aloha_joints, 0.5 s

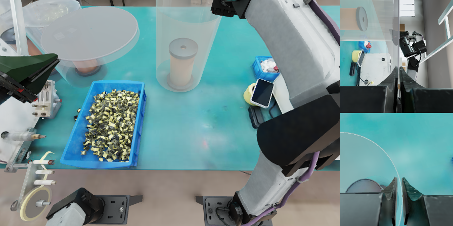R joints 11 114 123 -32 21 12, 563 -176 337, 91 -19 -36, -22 -97 -6, 7. L joints 34 49 49 0 60 -89, 274 218 378, 90 -44 0, 0 0 100, 2. Camera 55 -17 558, 49 1 -87, 1 -100 -1
[0.597, 0.855, 0.851, -0.003, 1.052, -1.560, 0.02, 0.190, 1.992, 2.148, -0.557, 0.366, 0.212, 0.08]

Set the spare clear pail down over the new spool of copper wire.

[0.597, 0.855, 0.851, -0.003, 1.052, -1.560, 0.00, 0.199, 2.014, 1.986, -0.407, 0.399, 0.173, 0.00]
